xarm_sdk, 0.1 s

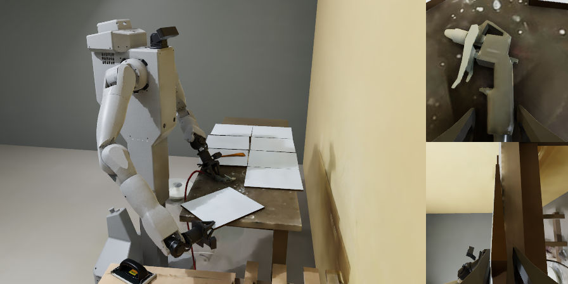R 538 -429 2, 43 90 1, 0 1 -100, 21. L 395 12 11, 59 -25 -77, -40 -92 -1, 41. Camera 1008 -1716 877, -32 88 -34, 94 34 0
right.set_servo_cartesian([538.1, -429.2, 2.1, -89.4, 0.4, -25.3])
right.set_gripper_position(198)
left.set_servo_cartesian([395.0, 12.5, 11.3, -179.2, -39.7, -24.2])
left.set_gripper_position(391)

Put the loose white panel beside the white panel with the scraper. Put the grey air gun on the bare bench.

right.set_servo_cartesian([540.1, -429.4, 2.5, -90.0, 0.0, -24.8])
right.set_gripper_position(0)
left.set_servo_cartesian([395.2, 10.2, 10.9, -179.8, -39.8, -23.9])
left.set_gripper_position(0)
